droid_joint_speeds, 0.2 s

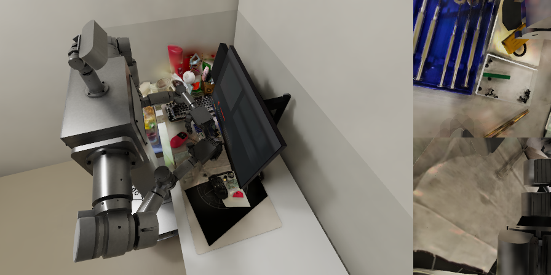R joints -123 107 -148 97 45 21 86, 348 -17 46, 23 16 -96, -97 2 -23, 30, tips -62 -71 134, -65 -107 130, -41 -124 129, -6 -90 64. L joints -82 -91 -100 90 -82 -81 -85, 332 120 30, -29 -4 -96, 68 -71 -18, 99, tips -60 61 142, -82 170 130, -61 198 127, -11 105 33. Camera 181 -537 973, 16 55 -82, 96 -28 0

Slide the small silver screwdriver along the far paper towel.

[0.00, 0.00, 0.00, 0.00, 0.00, 0.00, 0.00, 0.75, 0.000, 0.000, 0.000, 0.000, 0.000, 0.000, 0.000, 0.000, 0.000, 0.000, 0.000, 0.000, 0.00, 0.02, 0.02, 0.14, 0.06, -0.02, -0.06, 0.23, 0.000, 0.000, 0.000, 0.000, 0.000, 0.000, -0.004, 0.007, -0.002, 0.000, 0.000, 0.000]
